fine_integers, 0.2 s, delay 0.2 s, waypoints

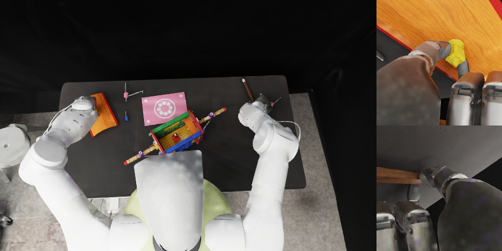R 599 -388 19, 39 11 -92, -23 97 2, 7, tips -37 -85 194, -35 -98 193, -20 -74 103, 1 -77 96, 20 -84 87. L 558 401 50, -3 8 -100, 89 45 1, 17, tips -42 80 196, -41 105 197, -20 74 102, 0 76 96, 18 82 86. Camera 58 -20 1217, 33 -2 -94, -3 -100 1
59875,-38810,1874,-3126,27148,883,685,-3653,-8540,19365,-3451,-9778,19292,-1978,-7427,10269,89,-7706,9634,2016,-8410,8677,55804,40105,4992,-16096,-26156,-837,1687,-4249,7978,19632,-4092,10545,19664,-1967,7381,10155,18,7573,9630,1763,8180,8606

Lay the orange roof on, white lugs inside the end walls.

59889,-38410,4474,-2668,27026,1480,0,-3654,-8537,19367,-3451,-9779,19292,-1970,-7413,10284,88,-7707,9633,2016,-8410,8677,56269,39088,7992,-16067,-26226,-980,0,-4249,7978,19632,-4092,10544,19664,-1962,7372,10164,18,7572,9631,1763,8180,8606
